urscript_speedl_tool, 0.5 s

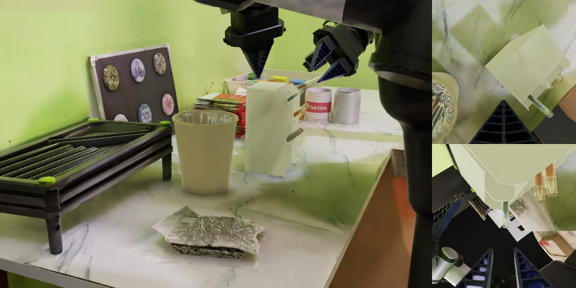R 213 167 1112, -62 45 -64, 63 78 -6, 27. L 85 161 1084, 6 93 37, 88 -22 41, 0. Camera 383, 0 28 96, 100 -1 0

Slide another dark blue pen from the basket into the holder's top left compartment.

speedl(in_tool([-0.019, -0.011, -0.058, 0.00, 0.00, 0.00]), a=5) # right
rq_move(186) # right
speedl(in_tool([-0.059, -0.105, -0.028, 0.16, -0.23, 0.04]), a=5) # left
rq_move(255) # left
